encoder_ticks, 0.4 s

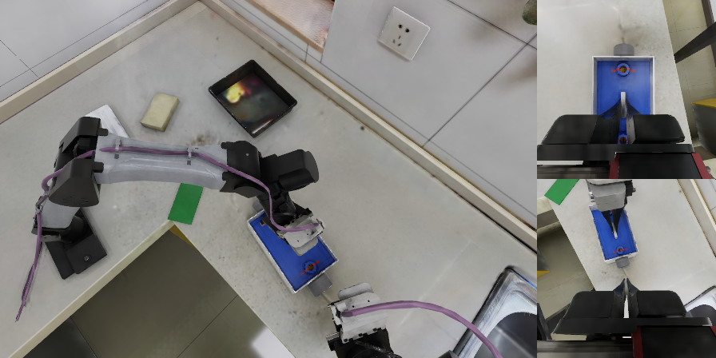R joints 1 93 80 -50 -44 -61, 371 -210 183, 33 70 -64, 94 -33 12, 2. L joints -32 131 109 -37 42 49, 401 -54 80, -5 -77 -64, -100 6 0, 8. Camera 284 -114 725, 24 30 -92, 79 -61 0
2054,3104,2963,1483,1550,1348,2,1684,3542,3283,1625,2530,2608,8

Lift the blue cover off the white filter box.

2054,3104,2963,1483,1550,1348,0,1689,3436,3287,1619,2531,2609,0
